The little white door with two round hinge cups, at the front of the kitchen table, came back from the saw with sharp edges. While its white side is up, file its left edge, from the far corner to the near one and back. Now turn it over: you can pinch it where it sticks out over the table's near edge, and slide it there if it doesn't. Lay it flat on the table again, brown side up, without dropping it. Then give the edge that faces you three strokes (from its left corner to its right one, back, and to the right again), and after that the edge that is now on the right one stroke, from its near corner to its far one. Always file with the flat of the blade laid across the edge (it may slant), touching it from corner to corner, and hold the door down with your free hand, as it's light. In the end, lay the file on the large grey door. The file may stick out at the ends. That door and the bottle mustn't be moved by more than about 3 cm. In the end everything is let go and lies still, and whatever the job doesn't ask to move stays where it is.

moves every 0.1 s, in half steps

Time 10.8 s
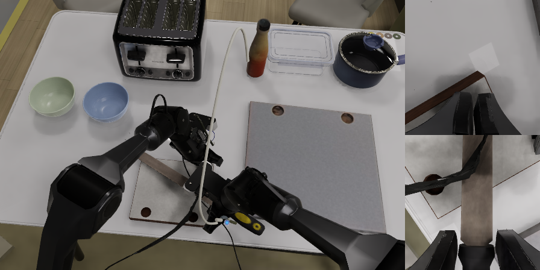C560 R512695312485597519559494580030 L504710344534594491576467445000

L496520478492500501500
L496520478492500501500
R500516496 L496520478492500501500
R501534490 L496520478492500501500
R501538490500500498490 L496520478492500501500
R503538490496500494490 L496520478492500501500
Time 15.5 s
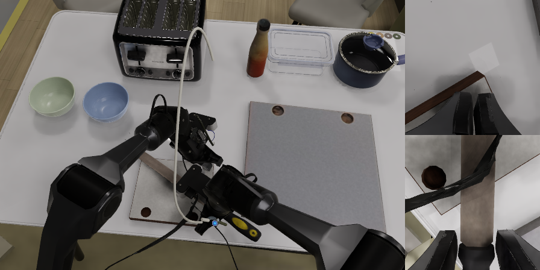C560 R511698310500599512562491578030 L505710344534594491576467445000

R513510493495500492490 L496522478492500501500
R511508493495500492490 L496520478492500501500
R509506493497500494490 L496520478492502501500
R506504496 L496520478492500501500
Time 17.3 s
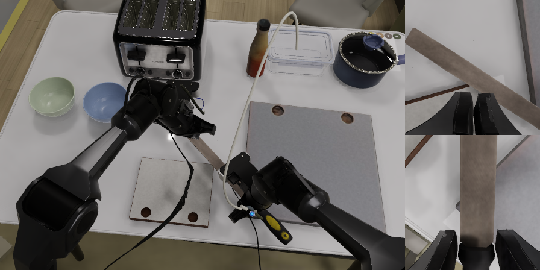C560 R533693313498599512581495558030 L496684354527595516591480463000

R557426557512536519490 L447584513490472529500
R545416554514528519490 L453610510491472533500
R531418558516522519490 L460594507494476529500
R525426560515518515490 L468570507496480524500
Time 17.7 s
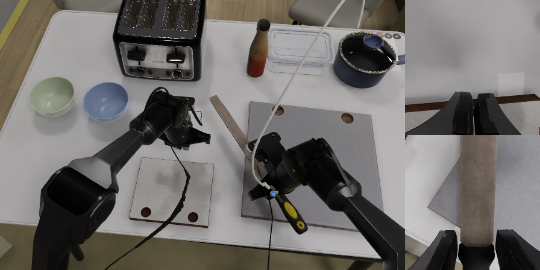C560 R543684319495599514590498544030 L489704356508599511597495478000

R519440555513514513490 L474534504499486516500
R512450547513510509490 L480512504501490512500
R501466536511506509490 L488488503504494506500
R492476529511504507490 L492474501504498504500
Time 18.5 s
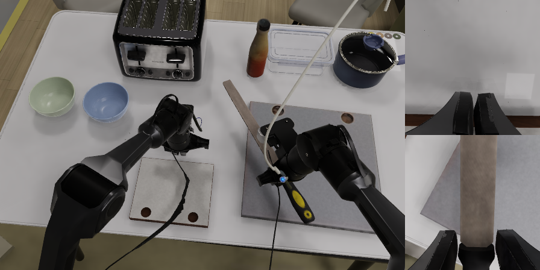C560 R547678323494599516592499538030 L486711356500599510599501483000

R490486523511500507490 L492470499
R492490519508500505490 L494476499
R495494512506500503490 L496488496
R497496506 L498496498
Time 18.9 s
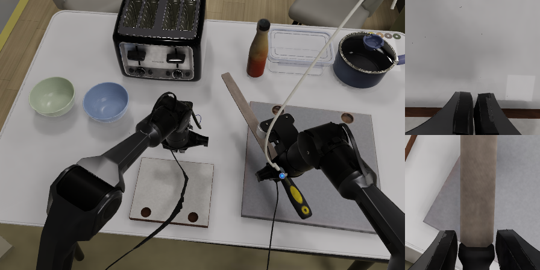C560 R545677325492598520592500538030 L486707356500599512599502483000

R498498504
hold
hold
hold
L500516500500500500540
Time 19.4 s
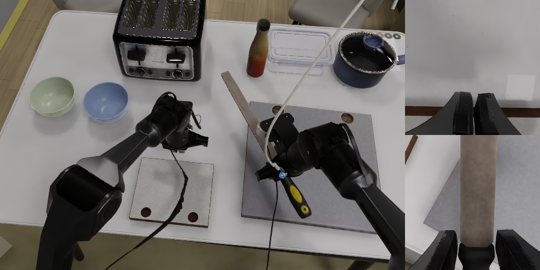C560 R545677326492598520592500538030 L486707356500599511599502483005

L500528500500498500540
L500550498500498500540
L500568496498498500540
L500552478498500500537
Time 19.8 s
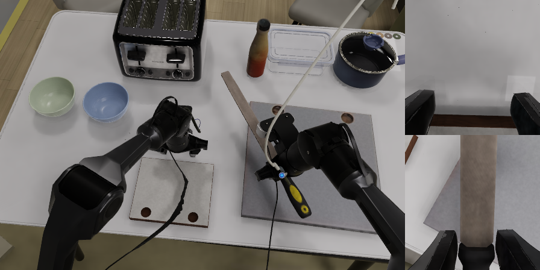C560 R545677326492598520592500538030 L485713356500599511599502485067

L501528462500500500522
L502512450502500498507
L502504448
L499510440498500500500
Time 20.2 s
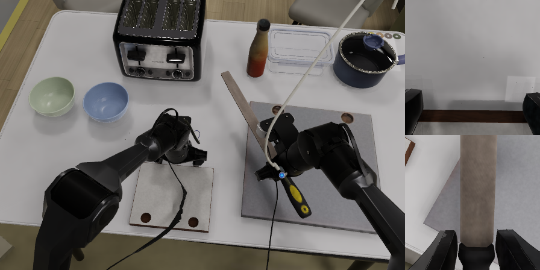C560 R545677326492598520592500538030 L485714349500599513599502484081

L499514436
L496520434
L494522432
L492522432494500503500
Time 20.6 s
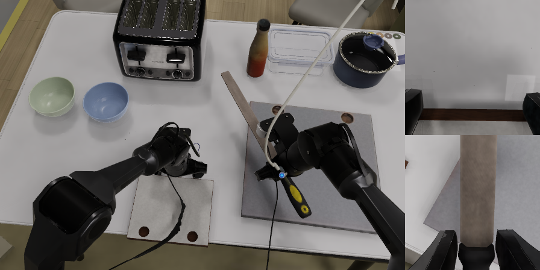C560 R545677326492598520592500538030 L485713340501599514599502484081

L492522432494498504500
L493522438494498504500
L493522442494500504500
L494512476492500505500
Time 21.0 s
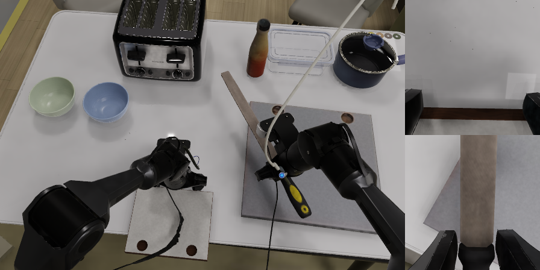C560 R545677326492598520592500538030 L484713332500599514599502484081

L494502504492500505500
L495480512494500503500
L499462514
L499464508498500500500
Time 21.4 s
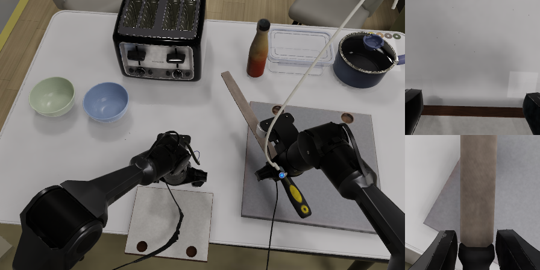C560 R545677326492598520592500538030 L484708334499599513599504484081

L503466506
L502484502
hold
L500508498
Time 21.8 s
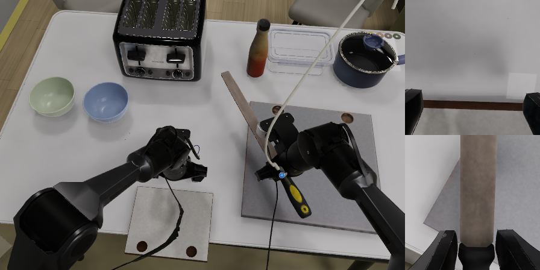C560 R545677326492598520592500538030 L484704335499599514599503485081

L500510498
L502508500
L500508500
L500508500
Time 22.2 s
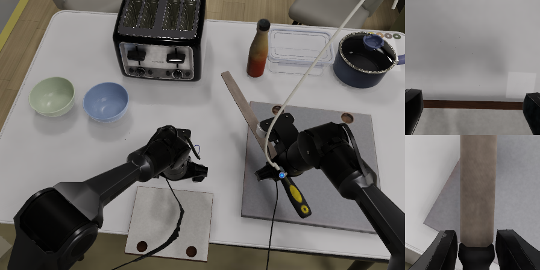C560 R545677326492598520592500538030 L485704335499599513599503484081

L498508498
L500506500
hold
hold
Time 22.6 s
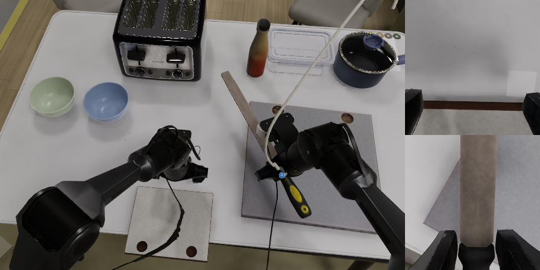C560 R545677326492598520592500538030 L485705335499599512599503484081

hold
hold
L496486478511514507500
L492472457519526514500
L483468419528550528500
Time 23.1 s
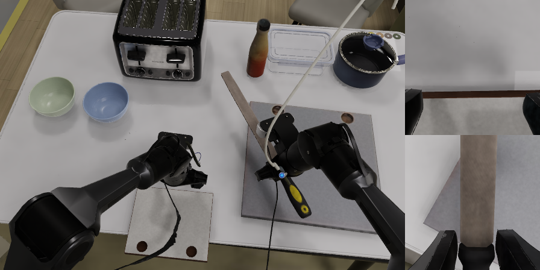C560 R545677326492598520592500538030 L484704332497599515598507479081

L479468395535566537500
L470476384538574541500
L464482385538576543500
L459486399538572541500
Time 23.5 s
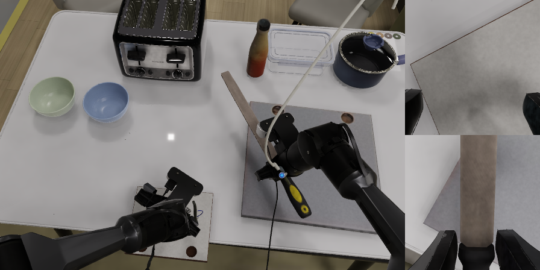C560 R545677326492598520592500538030 L480697310488591539575534443081

L454490414537568539500
L458496431539564537500
L459500443541562539500
L468508457546558542500
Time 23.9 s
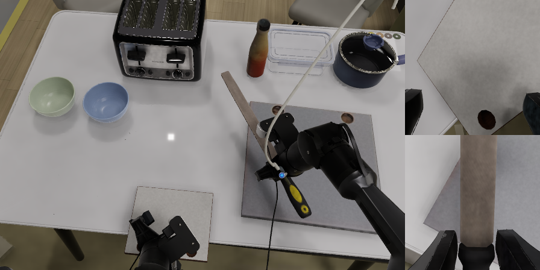C560 R545677326492598520592500538030 L475697296493581559543555428081

L475512466550556544500
L492520475554552544500
L506526477556550543500
L517534485551542538500
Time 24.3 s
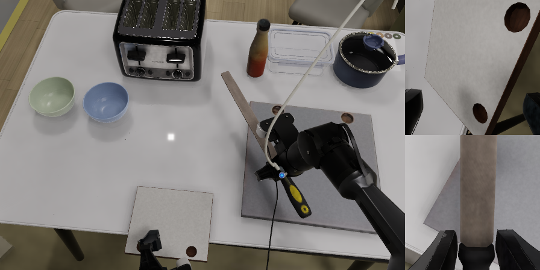C560 R545677326492598520592500538030 L477702287500566575509575434081

L519536492545534532500
L512528499534522521500
L508518503525514514500
L503500510519506506500
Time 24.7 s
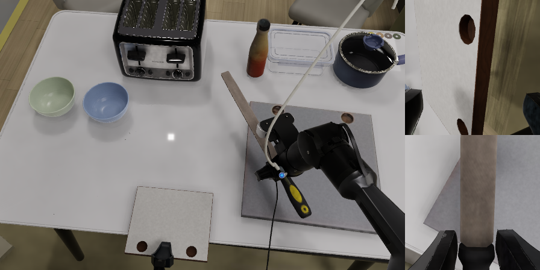C560 R545677326492598520592500538030 L480709284505560580493580440081

L497492514516502505500
L493486517518500504500
L492484519518500504500
L492482519518500504500
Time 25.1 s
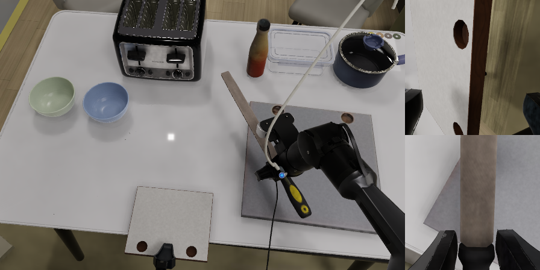C560 R545677326492598520592500538030 L481710284505560580492580440081

L490482519518500504500
L490482519518500504500
L491484515514500503500
L491488511510500503500
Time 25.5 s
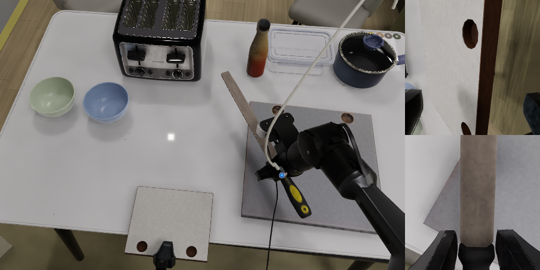C560 R545677326492598520592500538030 L481708285505556583492583445081

L493494507506500503500
L492498505
L496500502
hold
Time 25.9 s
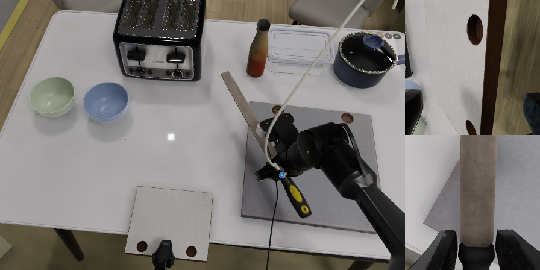C560 R545677326492598520592500538030 L480708286504554584491584447081

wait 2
L501512506498500500500
L501524510494498499500
L500532526494498499500
L501536536
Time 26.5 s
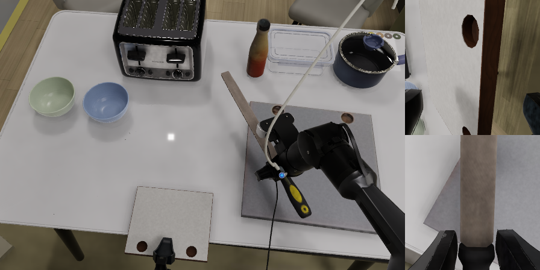C560 R545677326492598520592500538030 L480710288504554584490584446081

L502534542498498498500
L504530544
L505522534500500498500
L506514524
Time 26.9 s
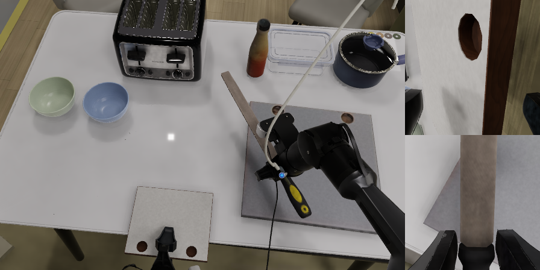C560 R545677326492598520592500538030 L481715295505554584490584447081

L503508512
L501504506
hold
hold
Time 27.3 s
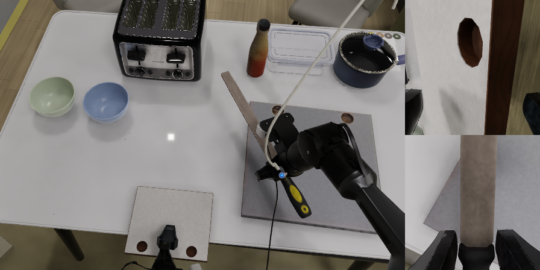C560 R545677326492598520592500538030 L481715296505553584489584447081

hold
hold
hold
hold
hold
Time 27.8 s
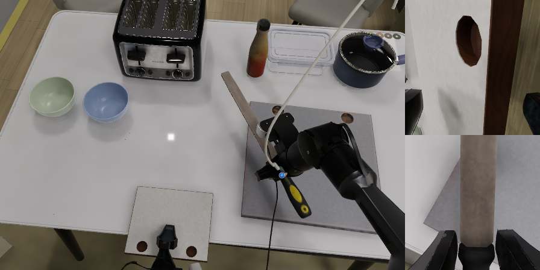C560 R545677326492598520592500538030 L481716296505554584489584447081

hold
hold
L500498500500498498460
L500498500500498498460
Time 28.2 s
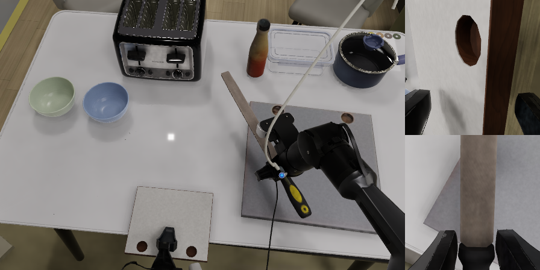C560 R545677326492598520592500538030 L481716296505554584490584446057

L502498500500500500460
L502498500500500500460
L502502498500500500463
L499514492494502503467
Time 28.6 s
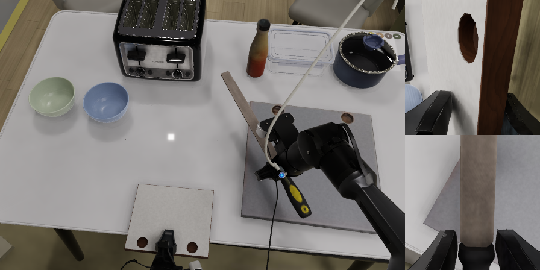C560 R545677326492598520592500538030 L481713298505550586493586450032

L499518490492502505468
L499518490492502505469
L499518490492502505469
L501504492494504504490
L501490492496504504490
L504458498500504504490
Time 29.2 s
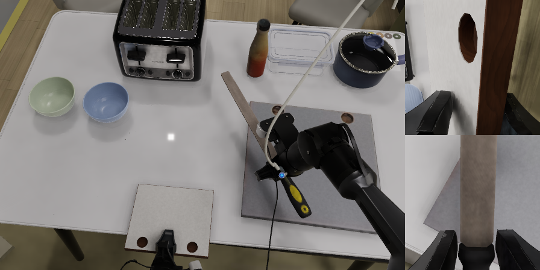C560 R545677326492598520592500538030 L481712298504551586493586450031

L506430505504504504490
L512398521508506501471
L517376537512506501475
L524370548524524522478
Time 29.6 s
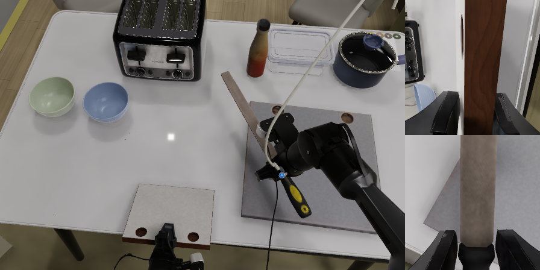C560 R545677326492598520592500538030 L482699300506552585490585449019

L531366554534540543481
L530372550544552565483
L532374545550556574483
L534372541556554573483
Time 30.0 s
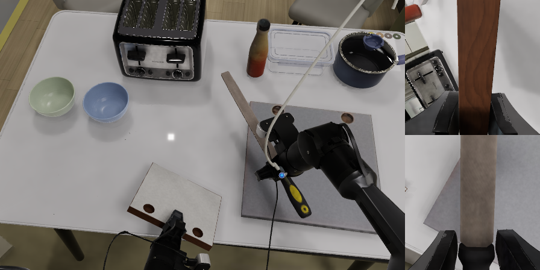C560 R545677326492598520592500538030 L486688304514548586447578466018

L533368537558552573490
L533366531560550573490
L532366525562546573490
L530368522564544573490
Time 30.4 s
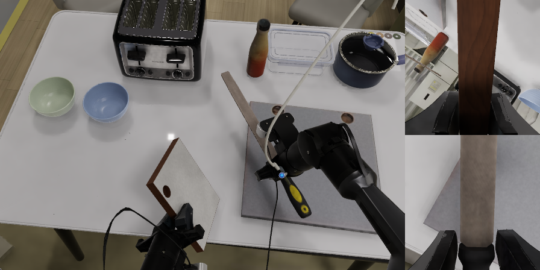C560 R545677326492598520592500538030 L491678306524541588412548502018

L528370518566542573490
L521376516566538573490
L517384515567534575490
L513398511565530575490
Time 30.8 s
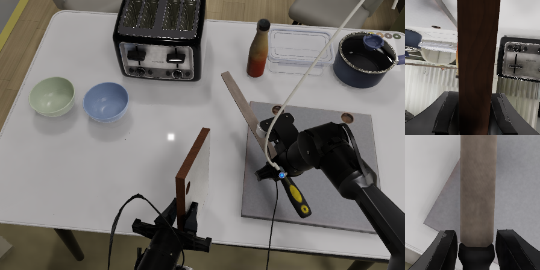C560 R545677326492598520592500538030 L493670306532535588406501533018

L511408509563530577490
L511428507561528581490
L510442505559528583490
L504472506553526586490
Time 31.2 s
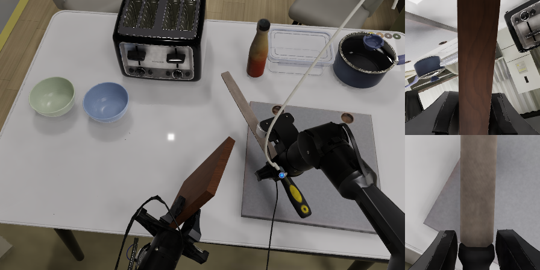C560 R545677326492598520592500538030 L494670305534534587427452548018

L497498506548524590490
L486522505542520593490
L480540504538518595490
L470556503530514592490
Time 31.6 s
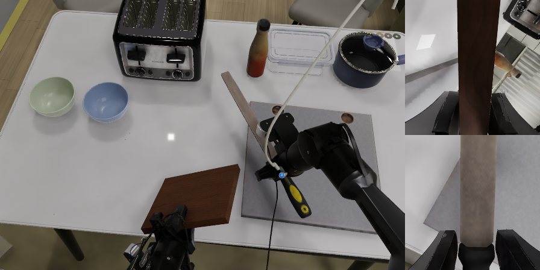C560 R545677326492598520592500538030 L492682303528543586471418550018

L462566501524510588490
L464560499516506569490
L471554494508506551490
L482526500509504531490
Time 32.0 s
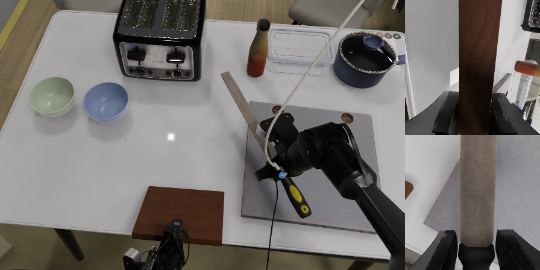C560 R545677326492598520592500538030 L487696300516552584507414551018

L484510503508498517490
L485504507507496509490
L487502507507496507490
L487500507507498507490
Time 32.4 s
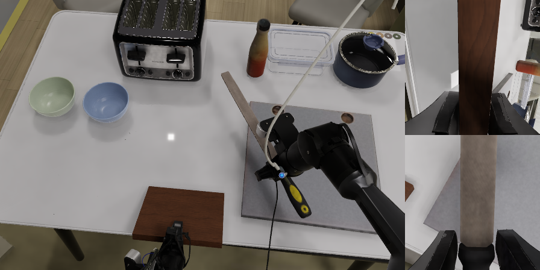C560 R545677326492598520592500538030 L487697299516551585509414550018

L487500507507498507490
L485500507505498508490
L485500509505498508490
L487500507505498508490
L489500507505498508490
L488508503505498508540
L488514497503498506540
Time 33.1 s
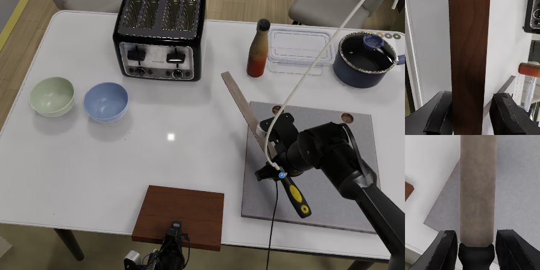C560 R545677326492598520592500538030 L485700299512553584512415552035

L491526493502500504540
L501524492508500497531
L505532492507502493516
L509534493507504493506
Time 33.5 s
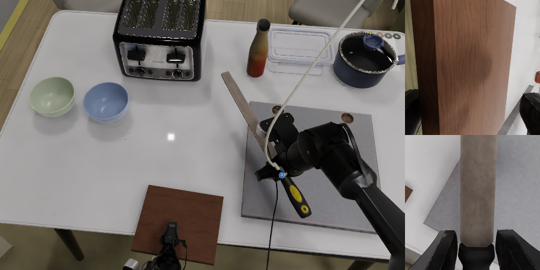C560 R545677326492598520592500538030 L482710296508556582514418555075

L512532499507504491500
L514528505509504491500
L515516507507504491500
L515506507507504491500
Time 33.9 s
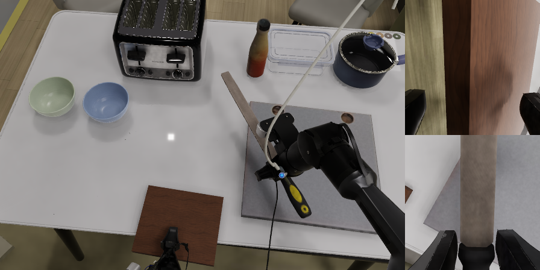C560 R545677326492598520592500538030 L482717295509556582514418555076

L515490507507504491500
L513482507507502491500
L510470495507502493500
L506462481509502493500
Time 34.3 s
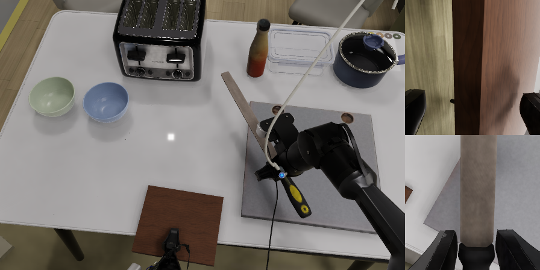C560 R545677326492598520592500538030 L483718294510557582515418555076

L505448459509502493500
L499438446509500493500
L496438454509498493500
L497442464509498493500
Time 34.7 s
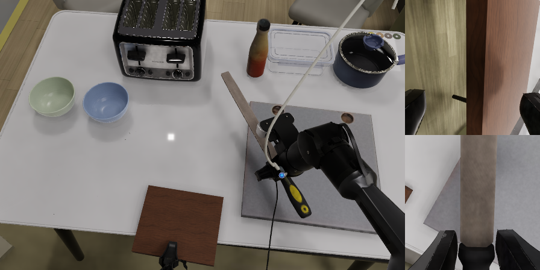C560 R545677326492598520592500538030 L482713285511557582515418555076

L503454484509498493500
L508464495509498493500
L510470503509500493500
L512470505509500493500
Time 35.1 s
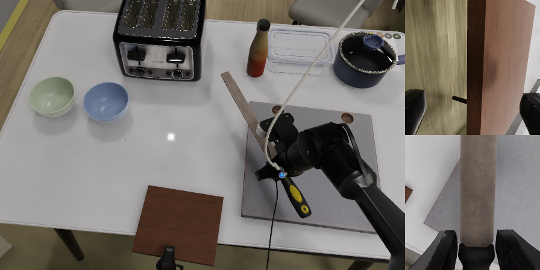C560 R545677326492598520592500538030 L481712283510557582515418555076

L513470507509500493500
L513470507509500493500
L510476505509502493500
L506486503506502496500
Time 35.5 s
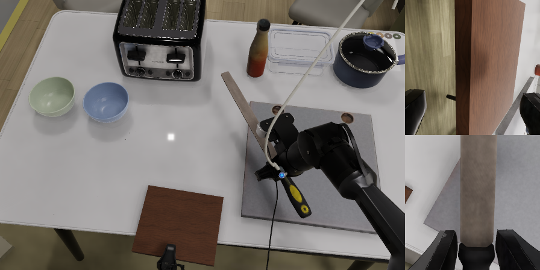C560 R545677326492598520592500538030 L482709284511554584513416552076

L504494502
hold
hold
hold
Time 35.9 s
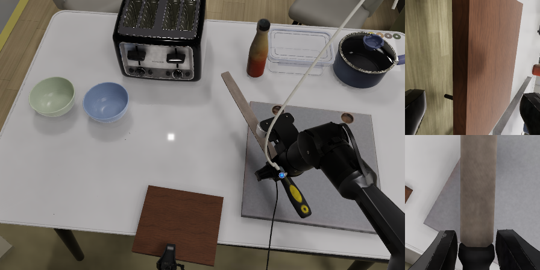C560 R545677326492598520592500538030 L482708284511553584512415552076

R498514496498492496490 L486486503494484482460
R497526490495482492490 L468472507489470467460
R495532488497468488490 L440466521481438447460
R497534486499458486490 L411468534477414438460
